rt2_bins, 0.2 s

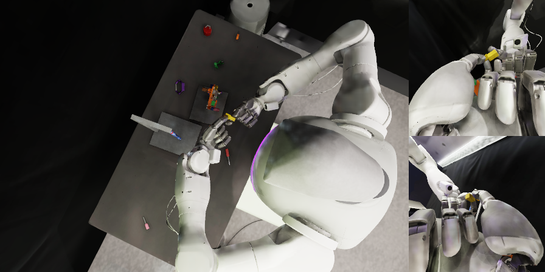R 311 -70 264, 21 66 72, -3 -73 68, 25, tips -51 -70 199, -49 -102 198, -29 -70 100, -9 -76 95, 8 -85 85. L 339 -66 269, -29 -85 43, -24 -38 -90, 1, tips -39 92 187, -39 98 186, -23 78 97, -4 79 90, 17 85 83. Camera 347 107 1089, 4 -9 -100, -90 -44 0

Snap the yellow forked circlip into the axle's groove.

0 129 129 130 128 128 128 186 128 128 128 128 128 128 128 128 128 128 128 128 128 128 128 128 128 128 128 128 128 255 128 128 128 128 128 128 128 128 128 128 128 128 128 128 128
